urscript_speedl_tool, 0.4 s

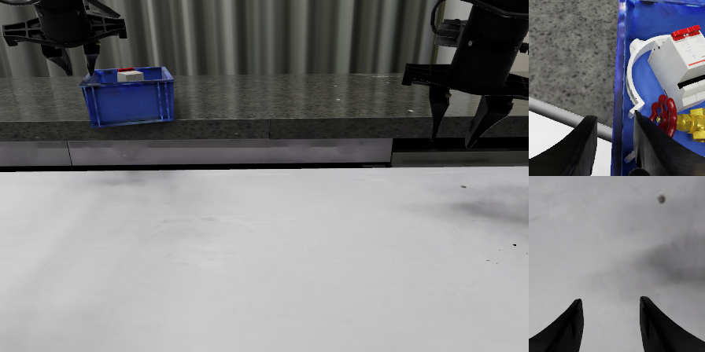R 237 138 467, -1 94 33, 95 11 -30, 35. L -289 64 615, -23 71 67, 93 -4 36, 24. Camera 252, 0 38 92, 100 1 0

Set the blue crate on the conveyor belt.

speedl(in_tool([0.000, 0.000, 0.000, 0.00, 0.00, 0.00]), a=5) # right
rq_move(167) # right
speedl(in_tool([-0.116, 0.111, -0.070, 0.09, 0.50, 0.06]), a=5) # left
rq_move(193) # left
